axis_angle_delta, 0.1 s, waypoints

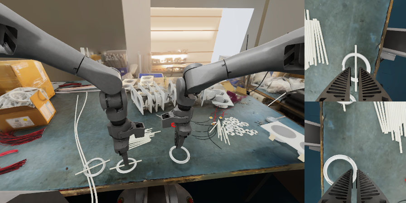R 202 -112 66, 1 1 -100, 99 12 1, 11. L 129 144 52, 0 0 -100, -96 -28 0, 22. Base. Camera -236 23 587, 86 -1 -50, -1 -100 0

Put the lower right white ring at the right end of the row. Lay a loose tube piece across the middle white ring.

right position: -0.4 2.2 0.1; rotation: 0.03 -0.03 -1.00 7.9; gripper: 0.0
left position: -0.1 1.1 2.0; rotation: 0.61 0.79 0.04 0.9; gripper: 2.3
base: 0.0 0.0 0.0
